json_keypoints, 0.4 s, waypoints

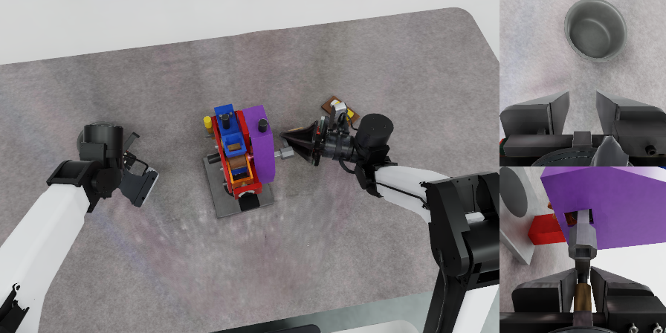R 482 -132 111, 41 91 -9, 16 3 99, 15. L 483 251 90, 49 23 -84, 70 -68 22, 29. Camera 162 1 748, 38 -6 -92, -16 -99 0
{"right": {"points": [432.9, -240.9, 121.8, 478.8, -132.1, 93.9, 484.3, -131.2, 128.4]}, "left": {"points": [424.6, 224.3, 191.5, 500.2, 234.8, 95.7, 466.1, 268.1, 85.0]}}

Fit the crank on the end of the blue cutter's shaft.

{"right": {"points": [431.1, -229.2, 122.8, 478.8, -120.6, 102.1, 482.1, -120.2, 121.8]}, "left": {"points": [424.8, 224.3, 191.6, 500.2, 234.9, 95.7, 466.2, 268.1, 85.0]}}
